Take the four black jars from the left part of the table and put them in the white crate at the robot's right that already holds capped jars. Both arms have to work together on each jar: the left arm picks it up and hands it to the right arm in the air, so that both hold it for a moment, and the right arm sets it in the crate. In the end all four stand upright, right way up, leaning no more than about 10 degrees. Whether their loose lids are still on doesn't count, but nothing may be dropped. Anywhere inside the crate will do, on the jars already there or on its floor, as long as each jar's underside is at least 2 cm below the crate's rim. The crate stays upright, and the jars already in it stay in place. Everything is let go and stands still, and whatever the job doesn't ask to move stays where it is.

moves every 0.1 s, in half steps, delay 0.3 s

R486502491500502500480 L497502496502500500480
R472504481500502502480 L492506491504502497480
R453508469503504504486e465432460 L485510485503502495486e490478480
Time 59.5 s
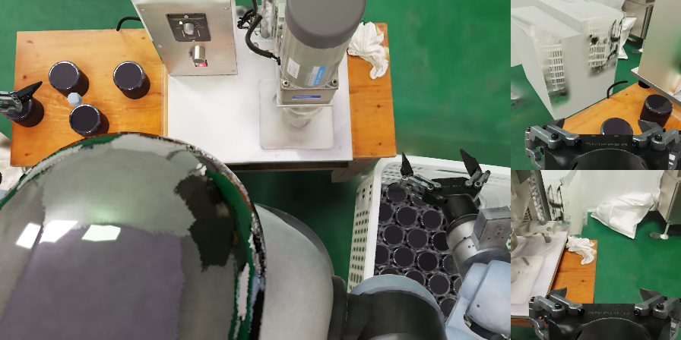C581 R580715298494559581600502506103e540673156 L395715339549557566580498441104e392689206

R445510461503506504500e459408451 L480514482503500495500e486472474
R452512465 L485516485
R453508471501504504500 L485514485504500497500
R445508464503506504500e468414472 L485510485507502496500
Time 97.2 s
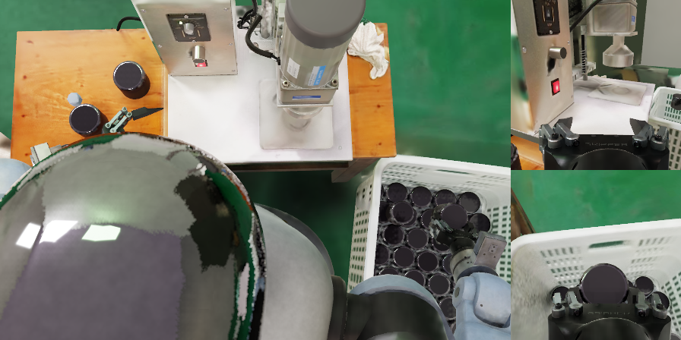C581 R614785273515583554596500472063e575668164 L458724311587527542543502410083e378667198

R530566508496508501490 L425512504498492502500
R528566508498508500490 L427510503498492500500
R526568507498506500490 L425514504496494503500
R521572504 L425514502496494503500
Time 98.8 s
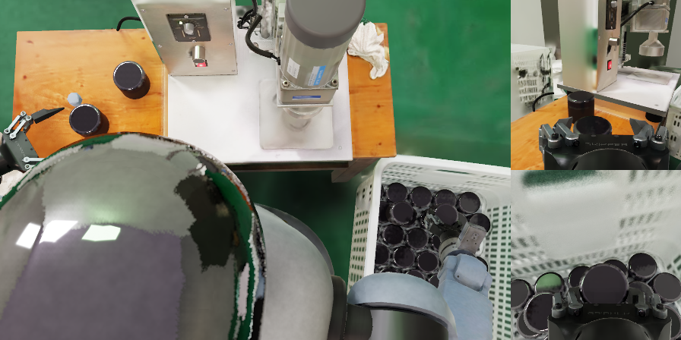C581 R625828276519585550593500463063e573695192 L415726312581527552554500416083e374661198

R502512500 L482504500
R502510500 L482504502
R502510500 L484504501
R502512500 L484502501
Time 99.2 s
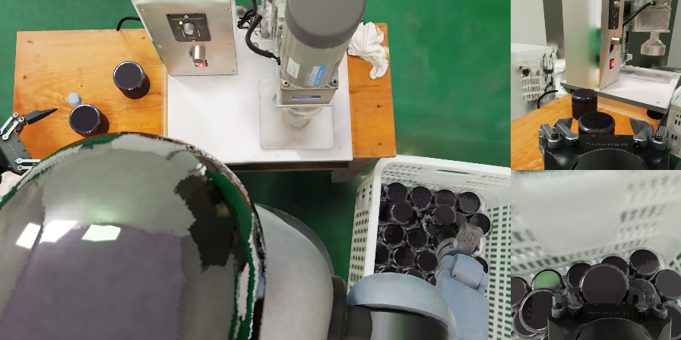C581 R625831276519585549593500463063e573697195 L412727312581527552554500416083e373661198

R502506500 L486502503
L490502502
L494502501
L494502501
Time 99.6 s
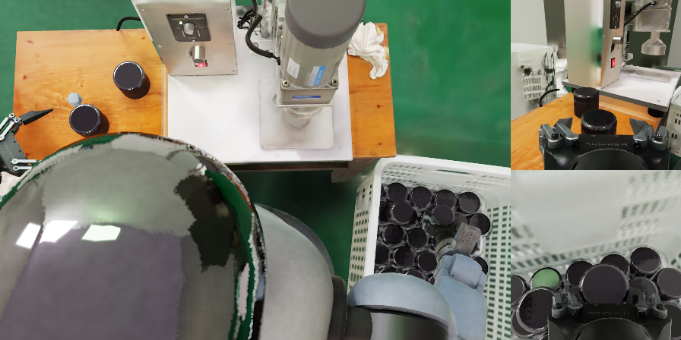C581 R625833276519585549593500463063e573697196 L411727312581527552554500416083e373661198

L494502501
L494502501
L494502501
L494502501
L496502501
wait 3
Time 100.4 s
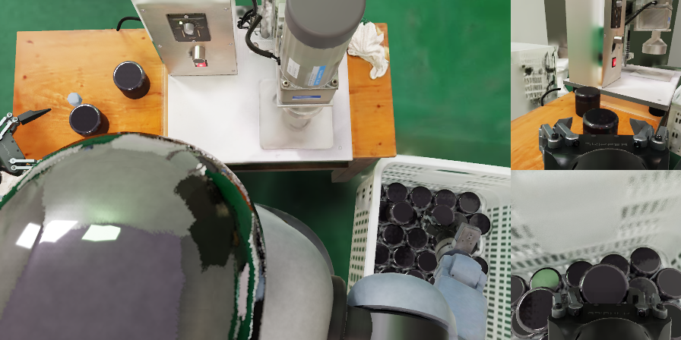C581 R625832276519585549593500463063e573698197 L410727312581527552554500416083e373661199

hold
R500514500 L512520508
R500530500 L523538513
R498538500 L535550519
R498538498 L537554521
R499532496 L537552521
R497528496 L533548520e526548515
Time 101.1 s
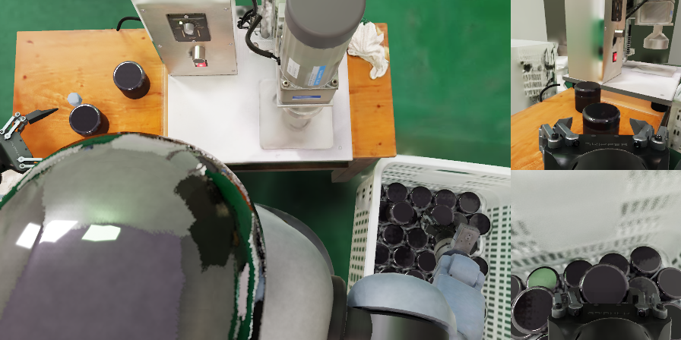C581 R626837276520584550593500463063e573699201 L413734315581528552554501416083e374665201

R497520496 L523534513e524538509
R498512498 L514520509
R498506500498502500518 L507508505500498498462
R496504501498502500518 L504502501500498498462
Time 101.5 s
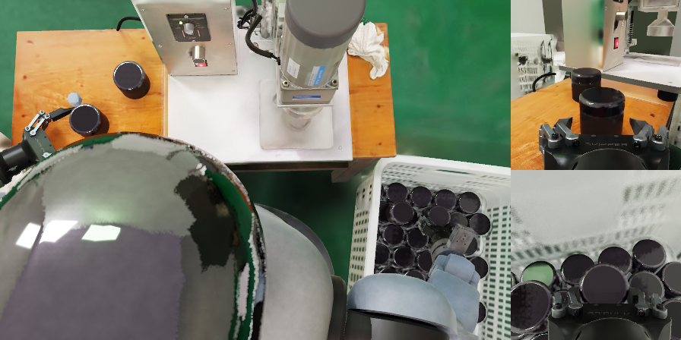C581 R626842276520585550593500463063e572702207 L420743318581528552554501416083e376673204

R494502501500500500515 L502502500500500500472
R496502499500500500505 L502500500500500500483
R496504499 L502500500500500500483
R496504499 L502500500500500500483
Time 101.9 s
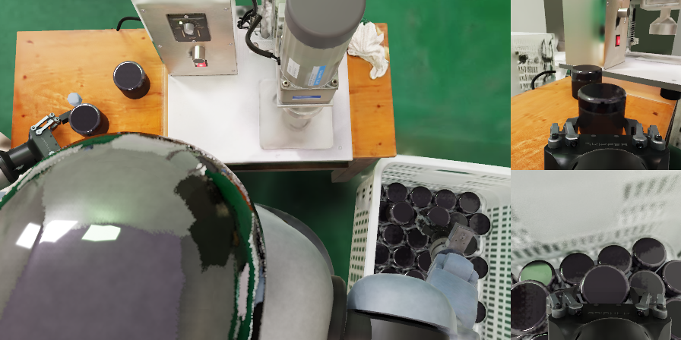C581 R626842276520585549593500463079e572702207 L420744319581527552554500416063e378675205

R496504499
R492486489 L502486500
R490468480 L502470500
R487440468 L500442502
R485418468 L500422502
R483400479 L502414502
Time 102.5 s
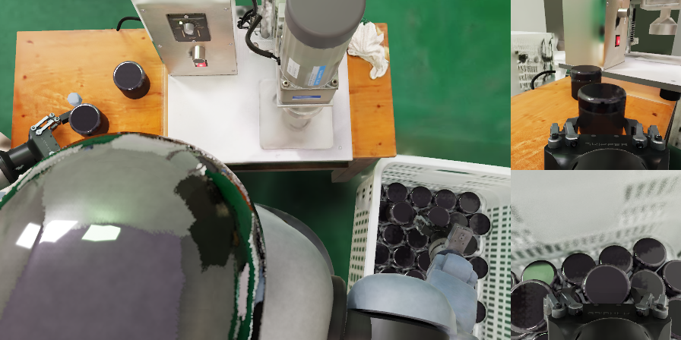C581 R625839274520585549593499462080e572699201 L420742319581528552555500416063e377673204

R485390489 L502414500
R490430502 L502446500e505482483
R493476506 L504480499e507500492
R494500501 L502496500
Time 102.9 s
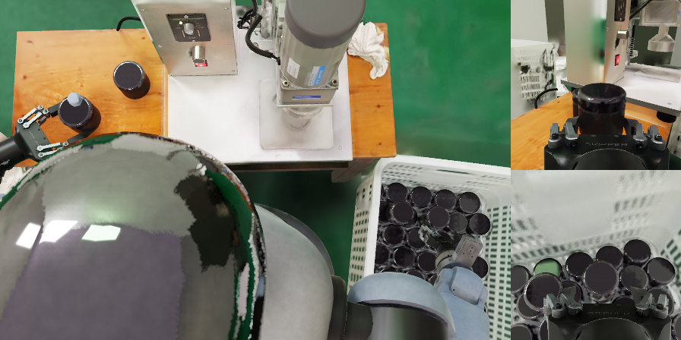C581 R623821268521585548592499462080e572691184 L420727319580528553555500416063e376667200

R497504495 L502496502
R497504496 L502496502
R497504496 L502496502
R499502496 L502496502
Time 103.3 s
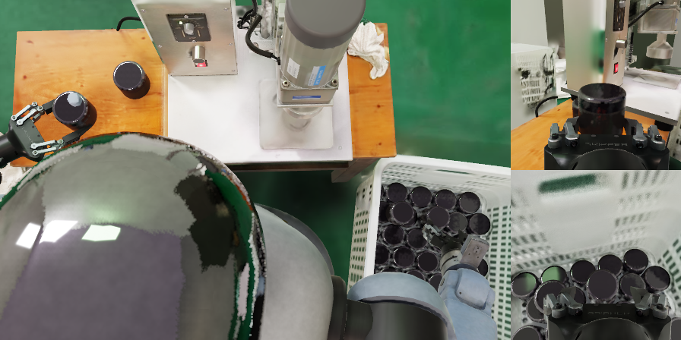C581 R623818268520585549593499463080e573687179 L420724319581528552554500416063e376666198

R499502496 L502496502
R499502496 L502496500
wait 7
R494482501500498502500 L520500498
R488462502502496500500 L540500494500502500490
R487440507504494497500 L559502490498504500490
R483430508502494500500 L567502490498506500490
R484428510502492500500 L567498490
R484426513504492497500 L568498492502506498490
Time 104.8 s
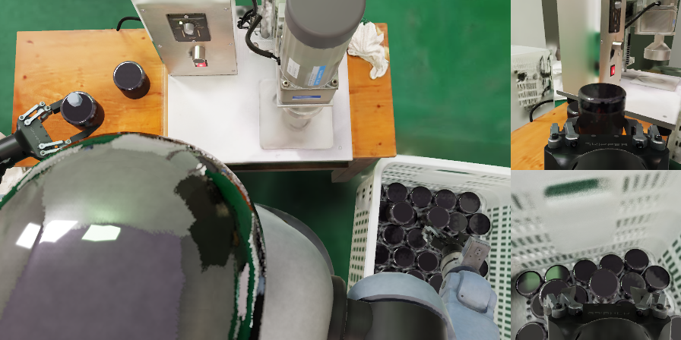C581 R620810268519585550594500465080e573682174 L428724318581528551553500415063e378666197

R482428510504494497500 L569498489502506500490
R481430508504494499500 L567500490500506500490
R479430508504492499500 L567498488500508500490
R475428509504492499500 L569500488502508500490e518520500
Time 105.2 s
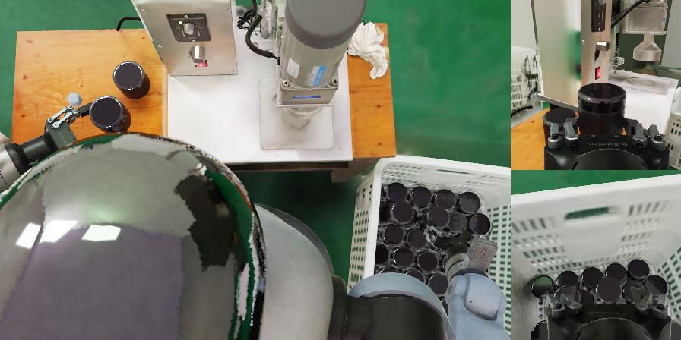C581 R617798268517584551595500468080e574674168 L440725316583528548550501414063e380668196

R473432508504494499500e486466470 L567498488502508500490e520522498
R469434507506494499500e479468470 L567498488502508500490
R463434508506494499500 L567498488502510502490
R462438506506494499500 L567500486502510502490
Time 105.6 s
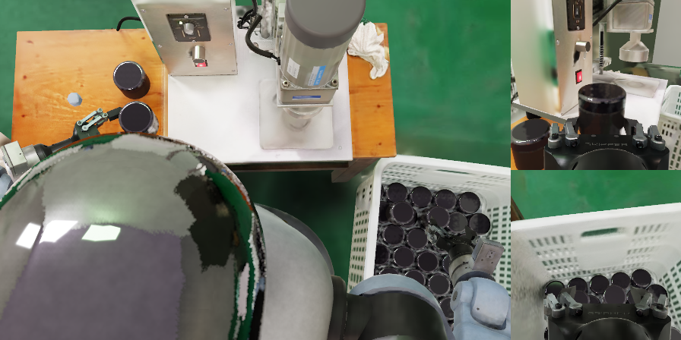C581 R613784269515583554596500472080e573666161 L453725313585529544545501411063e382670196

R458440507508494498500 L566500484502512502490
R454442504508494498500 L568500482502514502490
R454446504508496498500 L566500482502514502490
R450448504508496500500 L565500480502514502490
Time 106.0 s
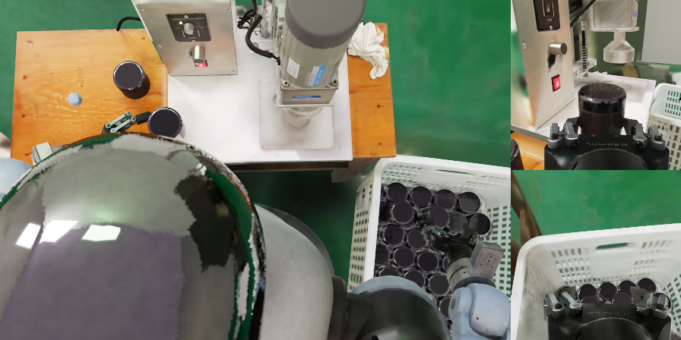C581 R605772270514580558597501476080e569659156 L466726310588530538539503408063e384674197

R444450504510496500500 L565502478504516501490
R444454506510496500500 L563502479504516501490
R441458502508496500500 L563504477505518503490
R439456503510496500500 L564502474505518503490
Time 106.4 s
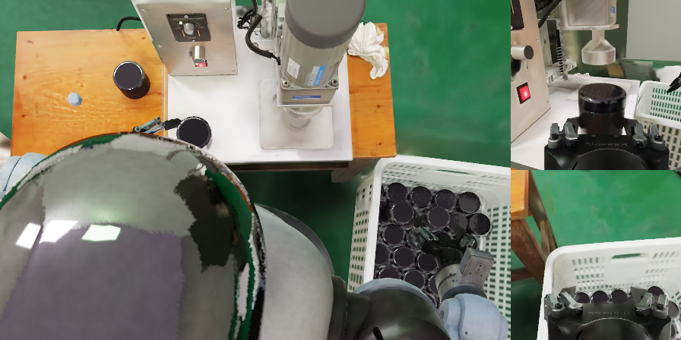C581 R595761270512577563598502479080e563652151 L479727305591530529529505404063e384678201

R439458503510496500500e457474482 L562502475505518503490e511530524
R441460502508496500500e457474482 L564504474505518503490
R437458503509496502500 L567504478504516501490
R439458503511496502500 L563504477504516501490
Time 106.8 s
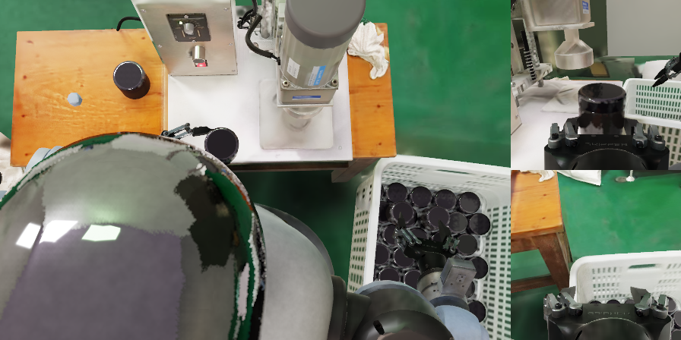C581 R584753270511572568598503481080e556645147 L491728300593533518516509402063e385683206

R439458503511496502500 L563508477505518503490
R437458501509498502500 L563512477505518503490
R439458501509498502500 L563510477505516503490
R439458503511496502500 L563512477503516504490
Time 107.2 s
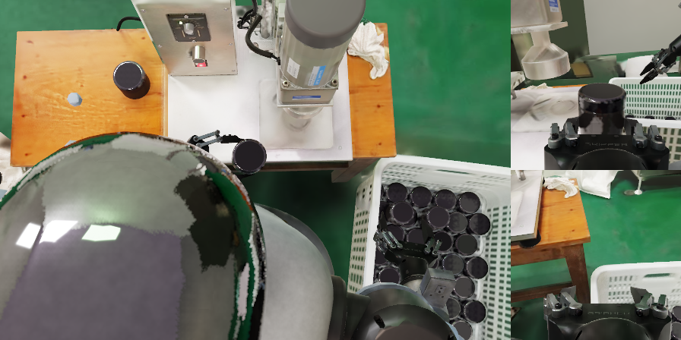C581 R572745270509568573599505484080e548639144 L504730295593535508504512401063e388689211

R439458503511496502500 L564510476504516501490
R441460500509496502500e502456498 L561512479505514503490
R441460500509498502500e510454500 L562516475505516503490
R439460501509496502500 L564514476505516503490
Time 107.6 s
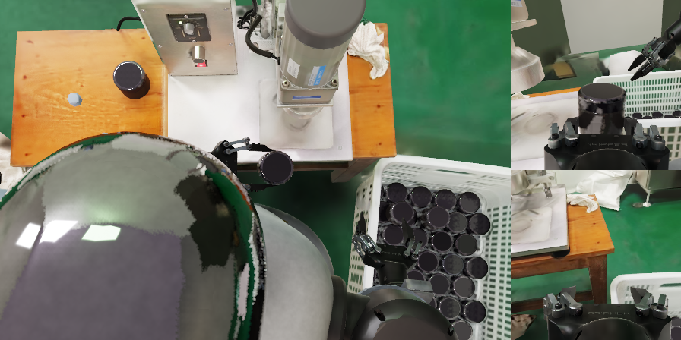C581 R560737270506562578599507487080e544631142 L516732290593536499492516402063e393696218

R445464501507496503500 L559516479505514503490
R467476501 L538508486502508502490
R474480501504500501500e517482503 L530510488502508502490
R474478501506498501500e523482503 L530512488502508502490e505512532
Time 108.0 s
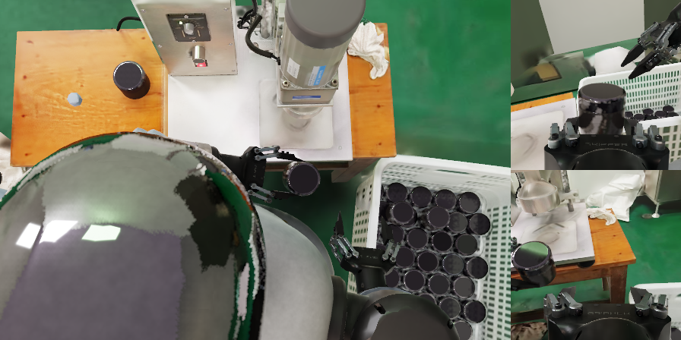C581 R548729270503558581599509490080e543623142 L529735286592539490482519404063e398701225

R469482500505496503500 L530510489502506502490e503512534
R478484501 L525510491502506502490
R482486502504500501500 L519508494
R486488503e515494503 L515506495502504502490
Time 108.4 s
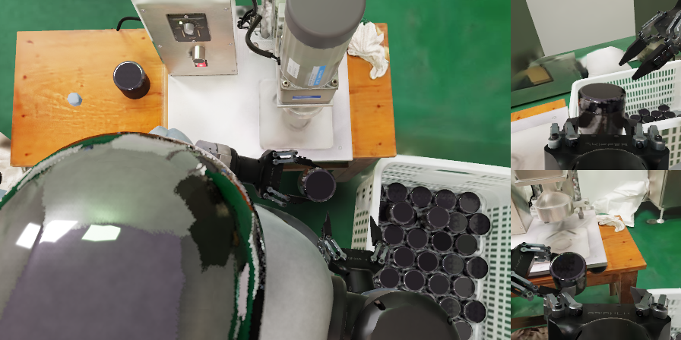C581 R543725270502556583599510491080e544619143 L535736283591540486477520405063e401704230

R490492500e521496504 L513506495e497504523
R488492501 L513504495e493504526
R488492502502498500500 L509508496500504502490
R491492504 L509506496
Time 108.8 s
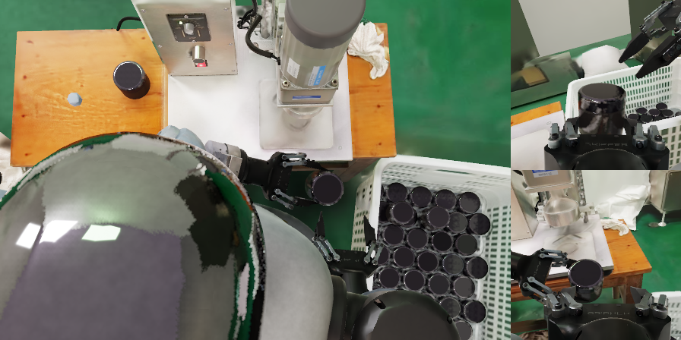C581 R540723269502554584599511491080e545618143 L538737282590540485475521406063e402705233

R492492502 L510504498
R494492501502500502500 L507504496
R496496503e515500501 L504504499
Re515502501 L502504502e493500514
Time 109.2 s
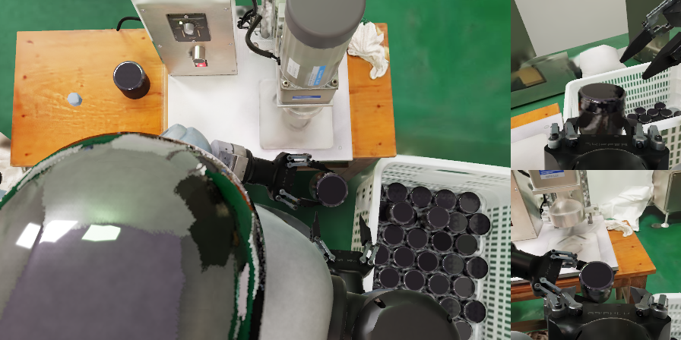C581 R538722270501554584599511492080e546617143 L540737281590541483473521406063e402706236

Le493500514
L500504500
hold
hold
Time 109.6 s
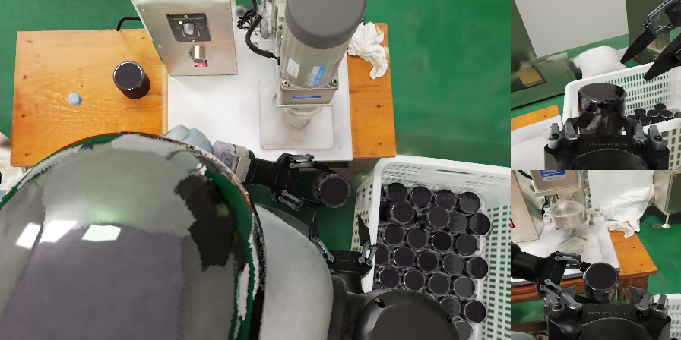C581 R538722270501553585599511492080e547618143 L540738281590541483473521406063e402706237

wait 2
R498520521492500500500
R498538539484498501500
R497528552488498501500
R498516537494498499500
R498514529494498501500
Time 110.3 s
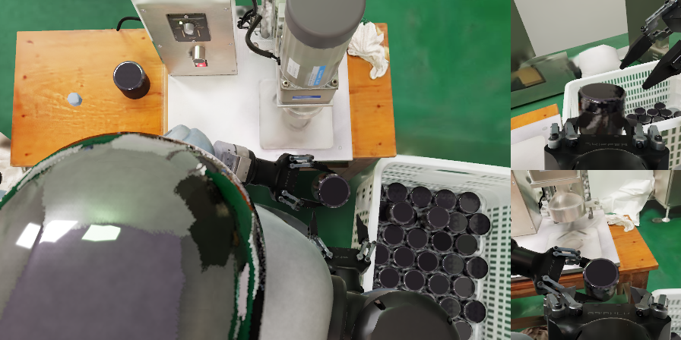C581 R538727273500559581599511492080e548623143 L540738281590541483473521406063e401706237

R499518525492500502500
R499512525494500501500
R500510518494500501500
R501508516496500499500
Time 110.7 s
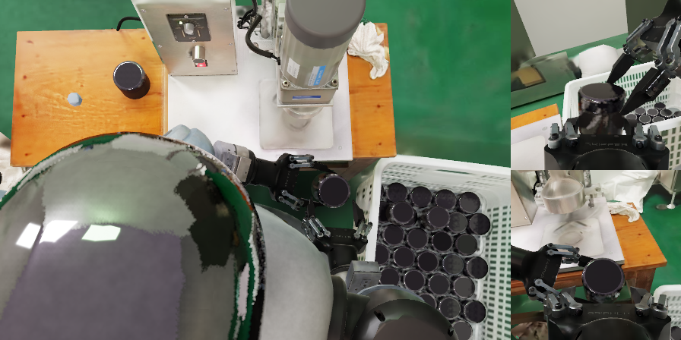C581 R537732279499565576599511492080e549636144 L540738281590541483473521406063e401706237

R501506514498500498500
R499506513498498500500
R500506510496498501500
R500506508
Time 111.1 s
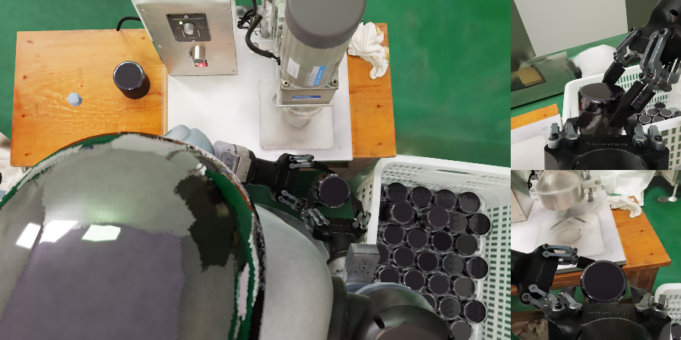C581 R537734282499567574599511492080e549643145 L540738281590541483473521406063e401706237

R500504510498500500500
R499504506
R501500504500500500465
R500500500500500500465
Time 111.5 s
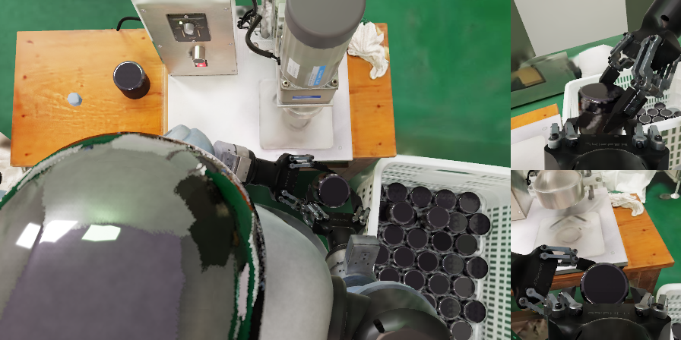C581 R537735284498569572599511492080e549647145 L540738281590541483473521406063e401706237

R502502500500500500475
R500500498500500500483
R500500498498500500483
R500500500498500500483
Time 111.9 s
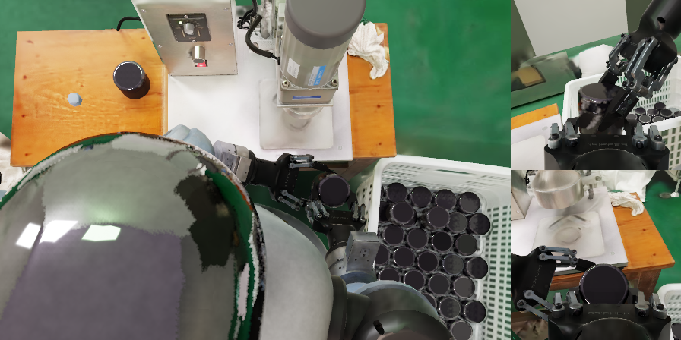C581 R537735284498569572599511492062e549648146 L540738281590541483473521406063e401706237

hold
hold
hold
hold
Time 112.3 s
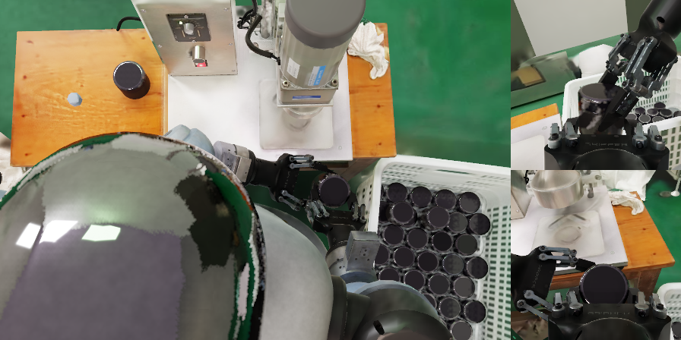C581 R537736284498570572599511492062e549648146 L540738281590541483473521406063e401706237

L500500500502502500522
L500500500502502500522
L500502498500500500518
L497504496498500500505
L497504496
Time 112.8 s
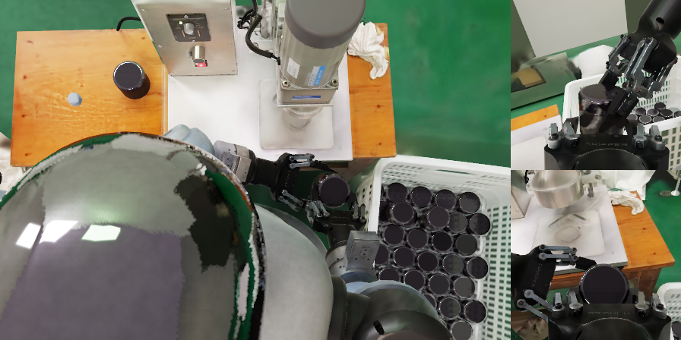C581 R537736284498570572599511492062e549648146 L540738282590541483473522406081e401706237

L498504498
L498506498
R520500498 L482498502
R540500496498500498490 L466490505
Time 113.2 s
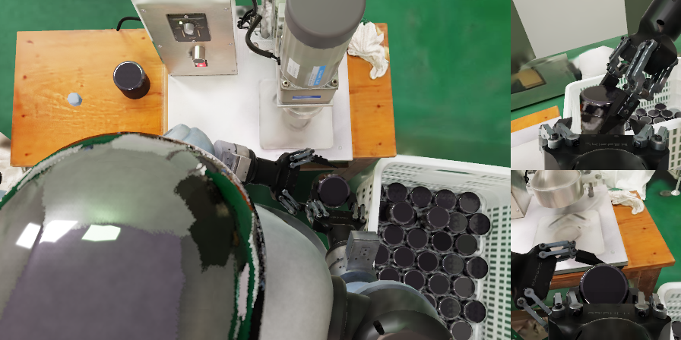C581 R537736284498570572599511492062e550648146 L540737282590540483473522406083e400706237

R559506490493500497490 L449484511
R567508488493500497490 L441480512500496500500
R565508488 L445484512
R561518481495500497490 L448486513496490499500
R562526475493502497490 L443486518493486497500
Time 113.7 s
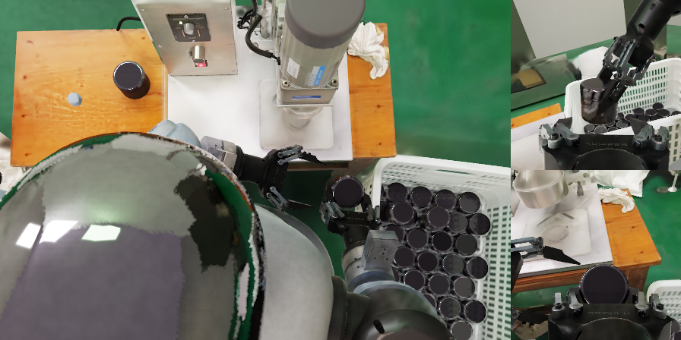C581 R549736282498572570599511491062e552646146 L530734284590540484474522406083e394702236

R558528474493502495490 L446492517494486499500
R551532469495502495490 L447494521494484499500
R550538465495502497490 L444494524493480495500
R546540464493502497490 L447498521493480497500
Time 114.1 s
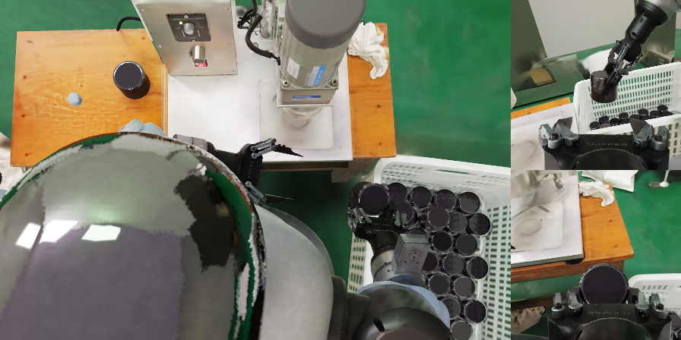C581 R560741278500574567599509490062e555644146 L520730288592538491483518403083e386696230

R548540465493500497490 L445500520494482499500
R547542463495500497490 L441496523493482497500
R547540463495502495490 L445502522494482499500e489468455
R545542462493502497490 L445502520494482499500e492470455
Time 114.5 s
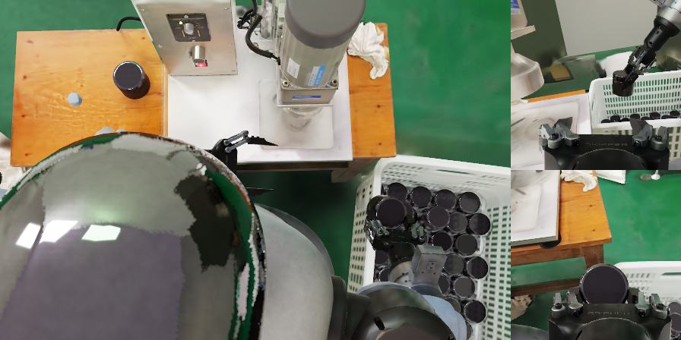C581 R568747273501576565599507489062e556642146 L511728292594535501495515401083e382691223

R549542463493502497490 L443496522495482497500
R548540465495502497490 L445500520496484499500
R544542468495502497490 L443500520496484499500
R546546468493502497490 L439500523495482497500
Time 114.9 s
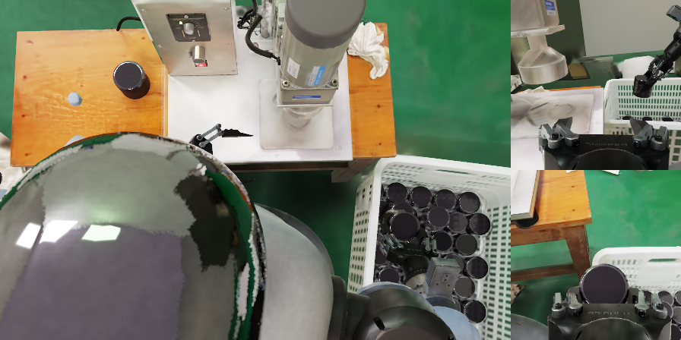C581 R578755265504578562599505488062e558642147 L500727297594532512508511401083e379684215

R543542471495502497490 L445502520496484499500
R541548473495502497490 L443506520494484499500
R541556473493502497490 L439502523493484497500
R536552478e504532509 L443506522496484499500
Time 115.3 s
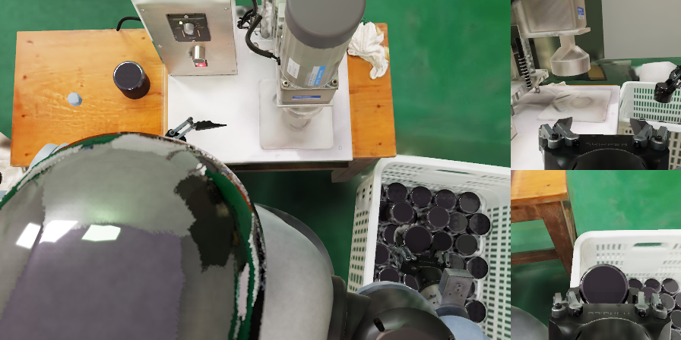C581 R586763259506580560599503486062e561645148 L489726302593531522520509402083e377678209

R531556483496502499490e502538512 L443506522496486501500
R532564485496504499490 L440504525496486499500
R528560486496502499490 L445506522496488499500e506490482
R519564494496502499490 L445508522496490501500e507494486
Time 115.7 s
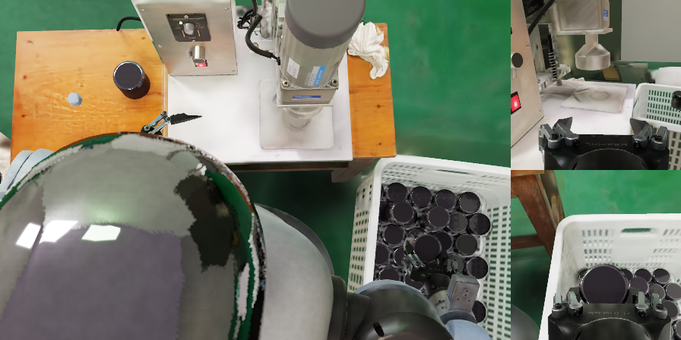C581 R593774255508582557599501485062e562651150 L478725307591529531531505405083e377674205

R515570501496504499490 L440506527496488499500
R511564504 L444506526498490498500
R509564506496502499490 L446510524498492500500
R506572509496502501490 L442508526496492501500
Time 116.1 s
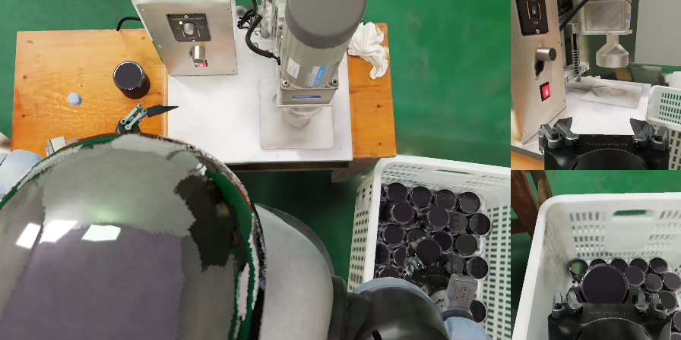C581 R598789255510583555598500482062e564661155 L466724314588527538539503408083e377672203

R504566511496504501490 L446508526496492501500
R503566505 L447510528498494500500
R503570505 L445510530498494500500
R503566504 L447508532
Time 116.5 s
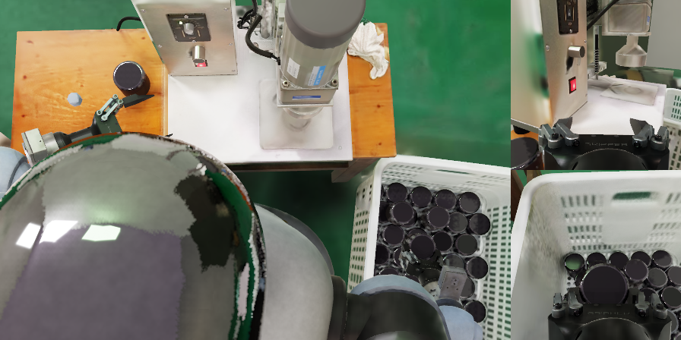C581 R598800257510584553598500481062e564670160 L457724319586527542544501410083e376671204

R502568502498502500490 L445508532498496500500
R502570500 L440510537
R502566500 L442510535500496502500
R503542495 L462508522e500510510
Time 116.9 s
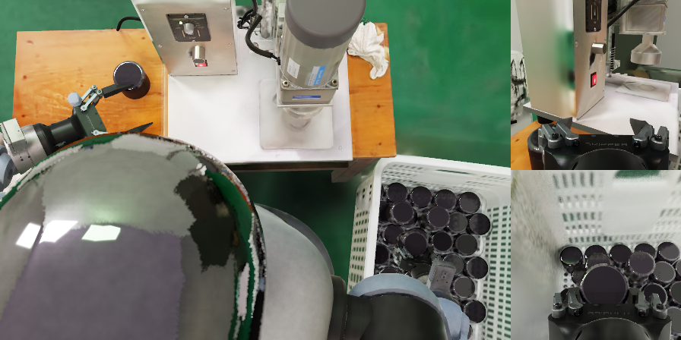C581 R599813258511584553598500480062e564679166 L447725324585527545547500411083e374672206

R503534495e490524521 L471508516
R502536498e488524521 L469506519
R502534500 L469506519
R504526497 L475506516
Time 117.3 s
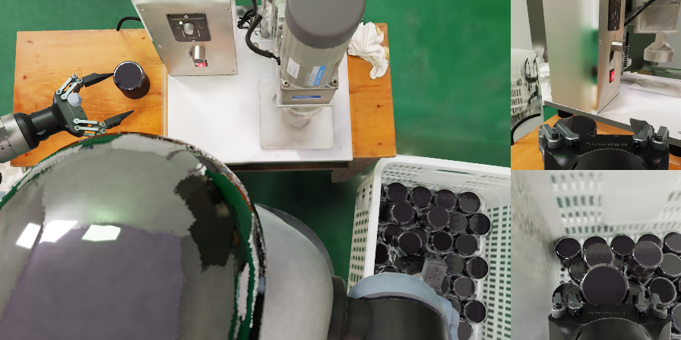C581 R599824258511584553598500480062e563687173 L438726330585527546548501412083e372673211

R501522496 L480506512
R499520496 L484504510
R500516498 L485504507
R500512498 L487504507
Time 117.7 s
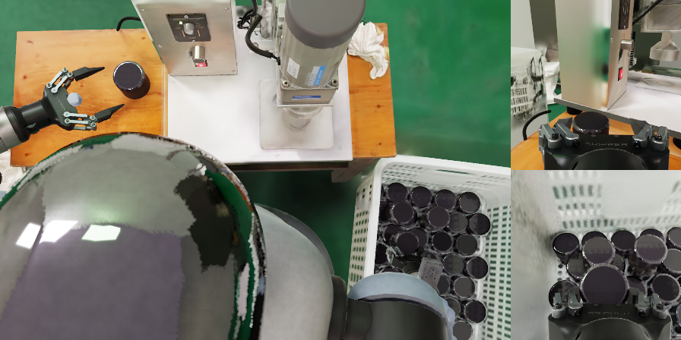C581 R599828258511584553598500479062e562690176 L434726333584527546548501412083e371674213

R500512498 L487504507
R500512498 L489504506
R500512500 L489504506498498500500
R500508500 L491504504
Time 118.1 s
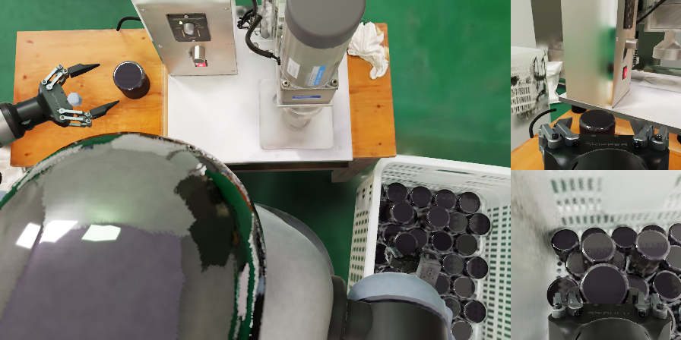C581 R599831258511584552598500479062e561691178 L431727335584527546548501412083e370674214

L494504501
L496502499
hold
hold
